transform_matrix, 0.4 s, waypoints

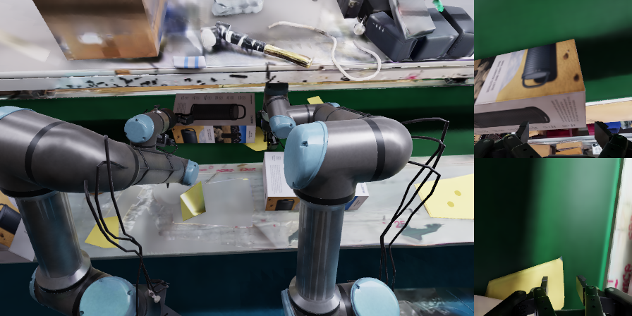R 609 -113 22, 0 0 -100, -98 -22 0, 44. L 664 232 142, 76 -19 -62, 24 97 0, 88. Camera -96 10 972, 56 0 -83, 0 -100 0
right matrix: 0.217 -0.976 -0.002 0.609 -0.976 -0.217 0.004 -0.113 -0.005 0.001 -1.000 0.022; gripper: 0.044
left matrix: -0.598 0.241 0.764 0.664 0.146 0.971 -0.191 0.232 -0.788 -0.002 -0.616 0.142; gripper: 0.088

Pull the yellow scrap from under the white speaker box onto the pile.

right matrix: 0.216 -0.976 -0.002 0.609 -0.976 -0.216 0.004 -0.113 -0.005 0.001 -1.000 0.022; gripper: 0.042
left matrix: -0.596 0.242 0.766 0.665 0.146 0.970 -0.193 0.232 -0.790 -0.003 -0.613 0.143; gripper: 0.084
